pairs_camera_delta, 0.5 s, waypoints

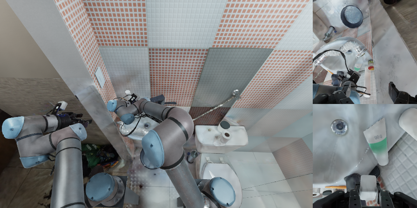R -103 23 1062, 58 4 81, -40 -86 33, 31. L -408 83 752, 37 -2 93, -85 -41 33, 75. Camera 940, 0 -63 -78

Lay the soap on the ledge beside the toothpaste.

R: position x=+27 y=+5 z=+74 rotation rx=+0.2 ry=+0.4 rz=+0.3 grip=-30 | L: position x=+0 y=-1 z=+0 rotation rx=+0.0 ry=-0.3 rz=+0.0 grip=+1
